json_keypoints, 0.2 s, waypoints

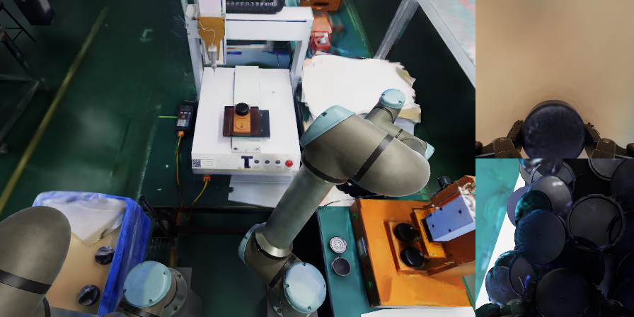R 553 -578 66, 3 -17 -99, -20 97 -17, 54. L 5 646 17, 0 0 -100, -94 34 0, 62. Camera -107 -27 993, 54 0 -84, 2 -100 1
{"right": {"points": [549.7, -557.9, 184.5, 560.6, -613.4, 72.5, 545.9, -542.2, 60.0]}, "left": {"points": [5.2, 645.8, 137.3, -33.4, 659.8, 17.3, 43.4, 631.7, 17.2]}}

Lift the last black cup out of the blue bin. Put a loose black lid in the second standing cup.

{"right": {"points": [549.0, -557.1, 186.7, 555.9, -592.9, 71.1, 549.3, -561.1, 65.6]}, "left": {"points": [4.9, 645.1, 143.8, -14.8, 653.0, 23.8, 24.8, 638.5, 23.8]}}
